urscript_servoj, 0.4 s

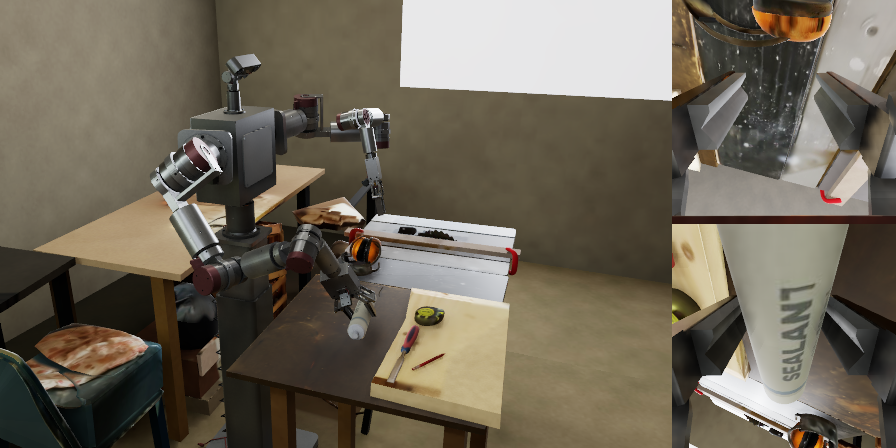R joints 129 -68 -69 -72 40 103 77, 496 -299 78, 26 48 -84, -91 -15 -38, 49. L joints 2 50 -14 -120 -78 90 75, 386 261 194, 26 -14 -96, -15 97 -18, 49. Camera 942 -1736 901, -32 88 -34, 94 34 0
servoj([2.2575, -1.1834, -1.2119, -1.2641, 0.7035, 1.8011, 1.3408]) # right
rq_move(104) # right
servoj([0.0416, 0.8794, -0.2393, -2.0929, -1.3657, 1.5749, 1.3023]) # left
rq_move(104) # left

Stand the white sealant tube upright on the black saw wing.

servoj([2.2298, -1.3013, -1.4161, -1.4462, 0.7249, 1.6143, 1.0600]) # right
rq_move(236) # right
rq_move(102) # left
